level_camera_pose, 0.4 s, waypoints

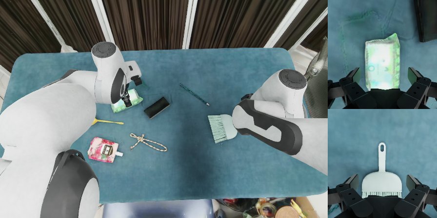R 334 792 266, 1 100 0, 17 0 -99, 85. L -165 820 380, 1 100 1, 41 1 -91, 85. Camera 878, 0 93 36, 100 0 0
R583698317501600500517500401085 L459705345501600501541501409085

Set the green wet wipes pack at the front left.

R584699317500600500517500401085 L459706345500600500541500409085
